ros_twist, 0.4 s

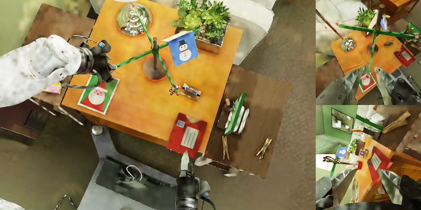R 345 -119 70, 91 32 -28, -17 -34 -93, 65. L 510 229 284, 41 -25 -88, -50 -87 1, 29. Camera 224 -60 1336, 20 9 -98, 39 -92 0

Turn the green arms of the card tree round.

right_twist: {linear: {x: -0.030, y: -0.007, z: -0.046}, angular: {x: 0.46, y: -0.21, z: -0.11}}
right_gripper: {position: 0.064}
left_twist: {linear: {x: 0.001, y: 0.003, z: 0.001}, angular: {x: 0.01, y: 0.00, z: 0.00}}
left_gripper: {position: 0.028}
